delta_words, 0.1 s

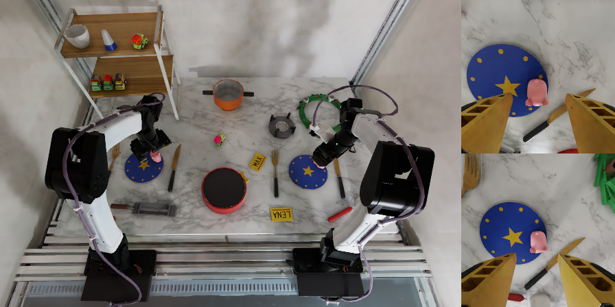R 335 777 445, -9 99 12, 78 -1 63, 55. L -267 804 475, -10 99 14, 79 -1 62, 70. Camera 850, 1 86 50, 100 -1 0

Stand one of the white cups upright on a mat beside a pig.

R right 0 tipaway 0 open 1 L left 10 up 66 near 2 tipaway 3 cw 1 open 1
